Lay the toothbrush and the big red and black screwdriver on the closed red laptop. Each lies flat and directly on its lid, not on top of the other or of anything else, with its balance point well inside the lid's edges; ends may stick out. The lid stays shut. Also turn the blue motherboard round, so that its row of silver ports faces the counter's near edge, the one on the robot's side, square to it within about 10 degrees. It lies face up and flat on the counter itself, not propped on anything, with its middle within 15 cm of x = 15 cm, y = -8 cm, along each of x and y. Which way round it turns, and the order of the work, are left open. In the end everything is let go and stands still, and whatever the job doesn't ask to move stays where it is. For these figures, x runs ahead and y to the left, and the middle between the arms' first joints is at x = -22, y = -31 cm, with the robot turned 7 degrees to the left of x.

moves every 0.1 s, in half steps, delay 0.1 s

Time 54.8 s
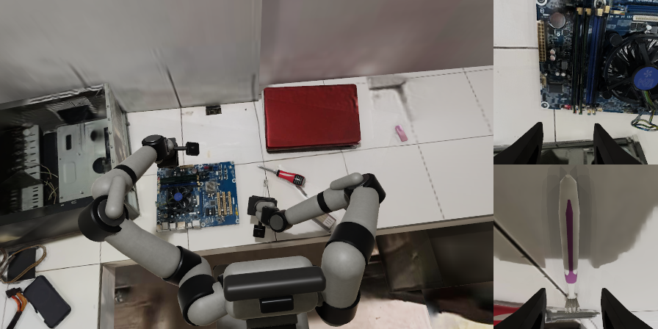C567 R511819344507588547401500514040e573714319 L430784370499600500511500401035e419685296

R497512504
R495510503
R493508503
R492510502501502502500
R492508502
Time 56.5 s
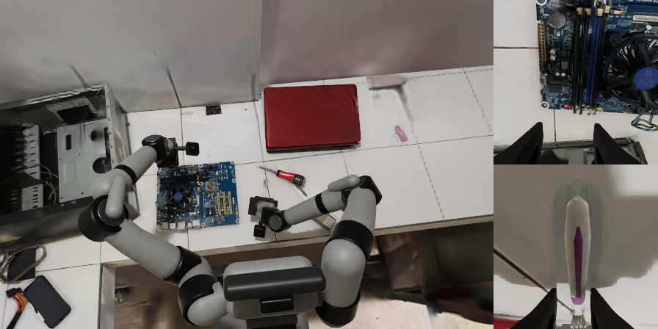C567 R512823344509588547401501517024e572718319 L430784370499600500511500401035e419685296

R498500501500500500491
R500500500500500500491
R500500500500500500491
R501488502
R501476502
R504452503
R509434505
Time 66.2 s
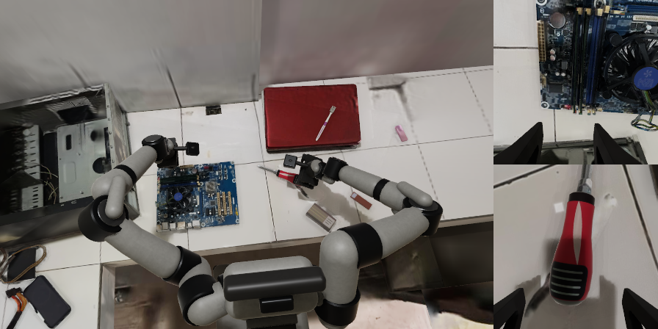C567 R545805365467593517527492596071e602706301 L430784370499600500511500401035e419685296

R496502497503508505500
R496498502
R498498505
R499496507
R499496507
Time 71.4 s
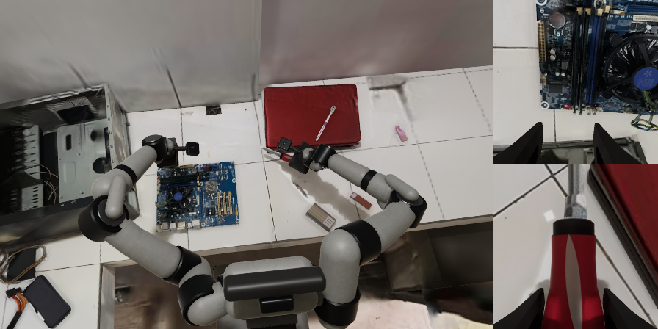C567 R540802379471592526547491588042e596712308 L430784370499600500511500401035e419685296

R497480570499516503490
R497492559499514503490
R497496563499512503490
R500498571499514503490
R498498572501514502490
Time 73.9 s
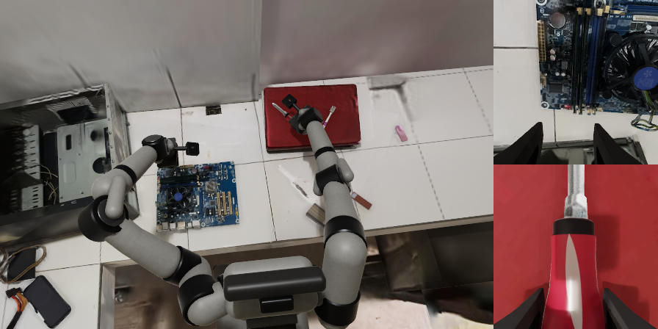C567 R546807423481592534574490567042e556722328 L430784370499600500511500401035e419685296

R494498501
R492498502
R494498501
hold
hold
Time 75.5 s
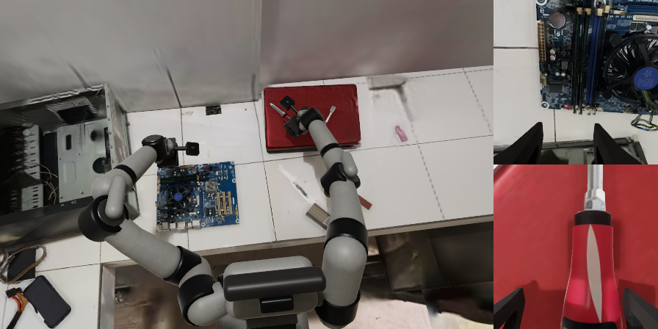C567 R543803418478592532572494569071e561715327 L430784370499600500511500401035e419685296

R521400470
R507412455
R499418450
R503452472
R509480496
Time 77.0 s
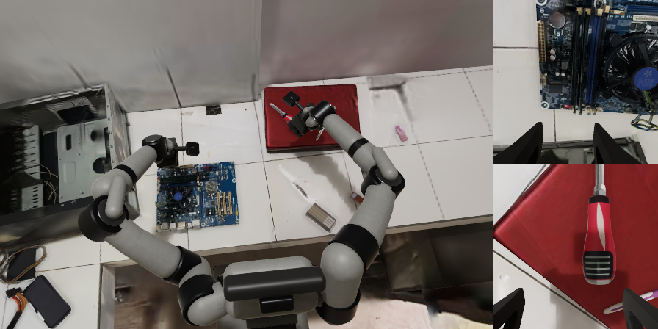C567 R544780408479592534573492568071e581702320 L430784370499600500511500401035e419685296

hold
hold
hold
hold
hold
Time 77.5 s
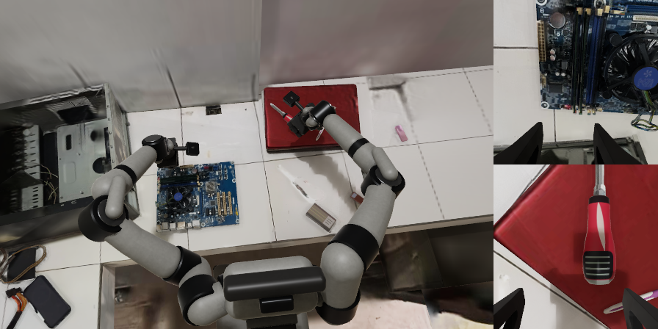C567 R544780408479592534573492568071e581702320 L430784370499600500511500401035e419685296

done
